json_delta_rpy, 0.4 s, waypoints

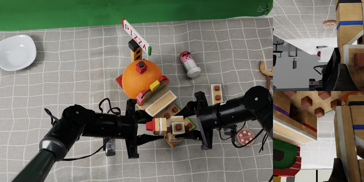R 317 -90 124, 2 71 -71, -100 2 0, 47. L 305 -26 144, -1 -88 -48, 100 -3 4, 31. Camera 94 41 929, 38 -3 -92, -7 -100 0

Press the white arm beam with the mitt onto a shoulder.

{"right": {"position": {"x": 0.2, "y": -0.2, "z": 0.0}, "grip": 0.34}, "left": {"position": {"x": 4.1, "y": 0.1, "z": -0.8}, "rotation": {"roll": 0.0, "pitch": -7.8, "yaw": 0.4}, "grip": 0.18}}
